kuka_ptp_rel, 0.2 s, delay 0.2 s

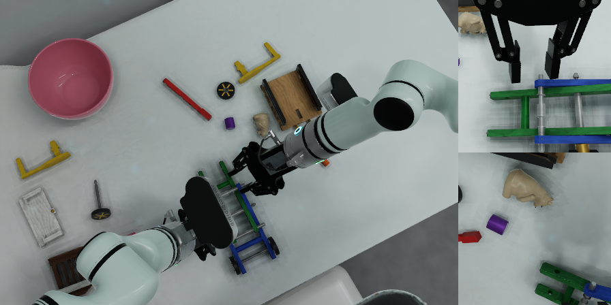R joints 30 91 -135 -79 82 42 102, 310 -63 62, 13 58 -81, -96 -14 -26, 28. L joints -46 -100 152 81 123 45 -156, 270 22 27, 7 -36 -93, -100 2 -9, 11. Camera 171 35 949, 21 -11 -97, -47 -88 0

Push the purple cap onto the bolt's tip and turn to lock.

R: PTP_REL {A1 2.76, A2 -0.34, A3 -1.98, A4 -2.95, A5 -8.31, A6 1.94, A7 4.27}
R: GRIP(28.1)
L: GRIP(0.0)
